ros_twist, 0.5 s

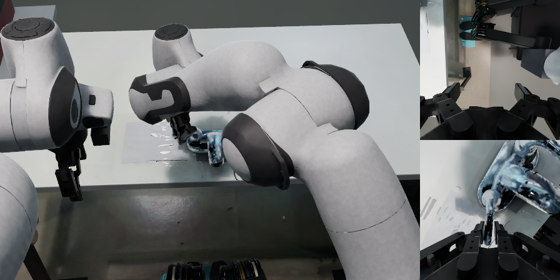R 626 68 59, 2 -1 -100, -86 -51 -2, 17. L 327 248 301, 0 -2 -100, -100 -2 0, 85. Camera -266 55 1066, 65 -5 -76, -7 -100 0

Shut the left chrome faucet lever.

right_twist: {linear: {x: -0.018, y: -0.034, z: 0.001}, angular: {x: 0.00, y: 0.00, z: 0.74}}
right_gripper: {position: 0.017}
left_twist: {linear: {x: 0.000, y: 0.000, z: 0.000}, angular: {x: 0.00, y: 0.00, z: 0.00}}
left_gripper: {position: 0.085}
